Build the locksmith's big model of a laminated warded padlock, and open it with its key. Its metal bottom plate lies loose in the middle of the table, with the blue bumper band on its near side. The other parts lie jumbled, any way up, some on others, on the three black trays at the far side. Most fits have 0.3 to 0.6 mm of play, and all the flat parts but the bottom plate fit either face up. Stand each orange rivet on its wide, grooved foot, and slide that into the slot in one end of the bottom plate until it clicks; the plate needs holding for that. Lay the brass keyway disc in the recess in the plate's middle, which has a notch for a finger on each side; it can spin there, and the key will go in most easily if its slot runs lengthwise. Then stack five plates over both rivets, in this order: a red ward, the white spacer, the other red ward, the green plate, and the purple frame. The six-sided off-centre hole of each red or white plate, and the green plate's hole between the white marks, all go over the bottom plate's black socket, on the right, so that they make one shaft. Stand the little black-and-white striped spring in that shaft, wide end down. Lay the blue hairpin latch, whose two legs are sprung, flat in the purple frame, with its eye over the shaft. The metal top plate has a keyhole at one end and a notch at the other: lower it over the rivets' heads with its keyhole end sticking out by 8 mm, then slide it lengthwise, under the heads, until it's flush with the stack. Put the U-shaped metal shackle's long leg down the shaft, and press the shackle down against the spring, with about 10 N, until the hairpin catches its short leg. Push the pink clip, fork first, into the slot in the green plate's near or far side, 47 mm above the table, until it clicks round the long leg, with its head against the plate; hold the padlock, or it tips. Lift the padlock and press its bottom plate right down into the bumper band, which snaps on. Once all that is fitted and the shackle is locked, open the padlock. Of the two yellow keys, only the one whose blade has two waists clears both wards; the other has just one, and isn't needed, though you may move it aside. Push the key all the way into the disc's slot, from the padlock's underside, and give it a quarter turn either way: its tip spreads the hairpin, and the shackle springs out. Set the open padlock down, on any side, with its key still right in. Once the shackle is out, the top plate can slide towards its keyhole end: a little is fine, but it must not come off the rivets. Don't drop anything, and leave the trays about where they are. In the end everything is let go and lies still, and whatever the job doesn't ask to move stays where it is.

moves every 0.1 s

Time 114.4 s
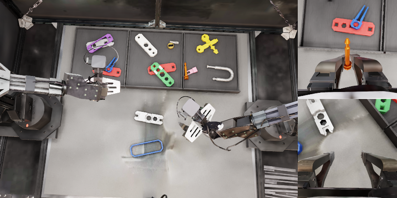C577 R530756289454582534442502418051 L451751320491590542401490500008

R461509499506479509500 L520498486517516500493
R459509500504480508500 L519499486516516499493
R457507500502479507500 L518499486516515499493
R468503499501484505500 L513499490511511499493
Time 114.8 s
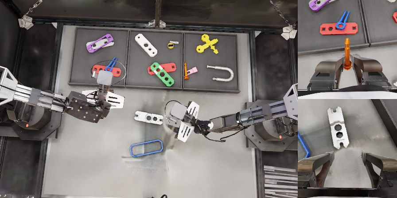C577 R517760289440576525463502407051 L457751314502581559402491516008

R468503501500485503500 L513499490511511498493
R463504499500483503500 L514499490512512497493
R469503501500487503500 L512499490510511497493
R482499503500493502500 L515499487511512496493
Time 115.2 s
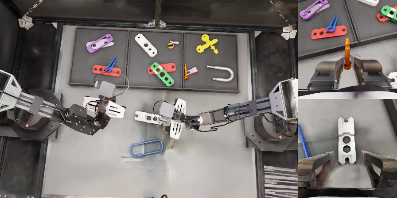C577 R507763289435575514479501402051 L462750311514572568404493528008

R491496501501497502500 L517499486513513495493
R495495502 L520499482514516493493
R496495502 L521499481514517492493
R497494502 L522499481513517491493
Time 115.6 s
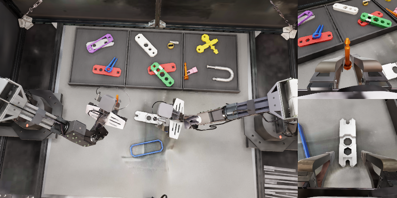C577 R506763289435575513481501402051 L468750305534559573410497543008

R497494502 L523499480512517491493
R497495502 L523503479512518491493
R498496502 L521507480511517492493
R498496501 L515506486508512495493
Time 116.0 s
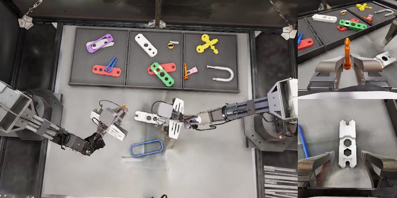C577 R506762289434574514481501402051 L475752298554545571420501560008

R499497500 L509509492505508498493
R499496501 L505512498504505499493
R500498501 L503514499503504499493
L502512497503503500493
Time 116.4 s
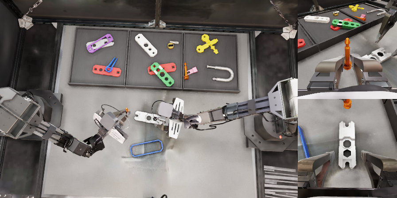C577 R506762290434574514480501402051 L477756297560542569424501565008

L501510498502502500493
L501509498
L501508499502502500493
L501508499
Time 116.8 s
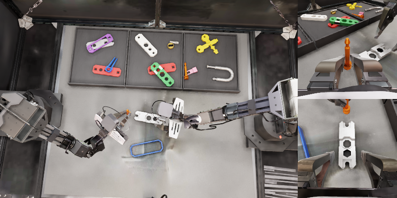C577 R506762290434574514480501402051 L478760296561541568426500567008

L501507499502502500493
L500504500
hold
hold
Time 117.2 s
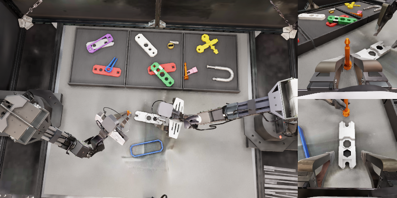C577 R506762290434574514480501402051 L478761296563540567427499569008

hold
hold
hold
hold
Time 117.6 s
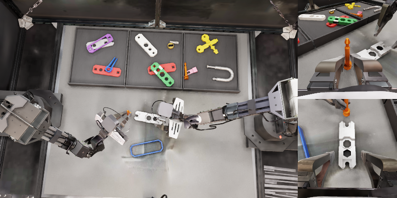C577 R506762290434574514480501402051 L478761296563540567427499568008

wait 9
R500505499
R500509500
R501511500
R502513501
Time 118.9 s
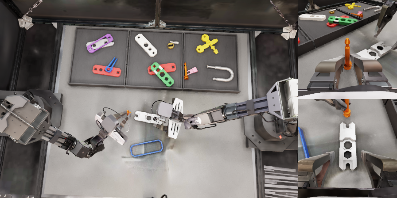C577 R505762290433573514481500402051 L478761296562539567427499568008

R503514500
R504514501
R503514502
R504514501
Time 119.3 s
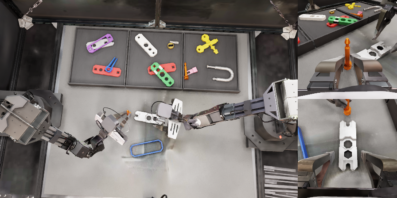C577 R505765289433573513481500402051 L478761296562539567427499568008

R504512501
R504510501
R505510501
R505509501
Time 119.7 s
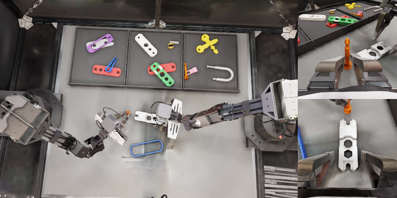C577 R504766289433573513481501402051 L478761296562539567427499568008

R505507501
R505508501
R504506501
R504504501
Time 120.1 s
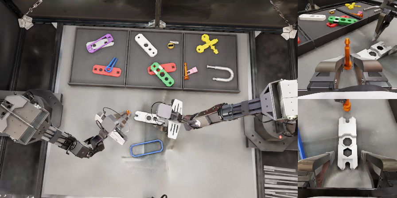C577 R505767290433573514481501402051 L478761296562539567427499568008

R502503501
hold
hold
hold
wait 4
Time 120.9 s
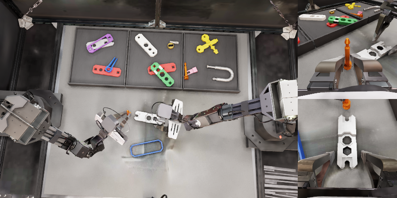C577 R506768290434574514481501402051 L478761296562539567427499568008

R500500500500500500460
R501500501500500499460
R500500500500500499463
R499499500499500500465
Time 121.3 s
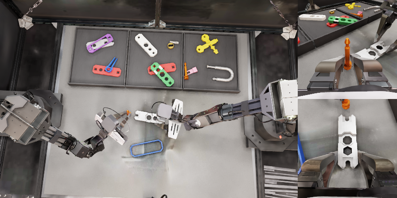C577 R506768290434574514480501402036 L478761296562539567427499568008

R499500499499499500465
R499500500500499500465
R500499499
hold
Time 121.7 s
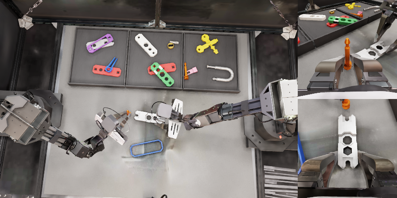C577 R506768290434574514481501402036 L478761296562539567427499568008

hold
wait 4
L501503500499499500493
L503505500
L503508500499498500493
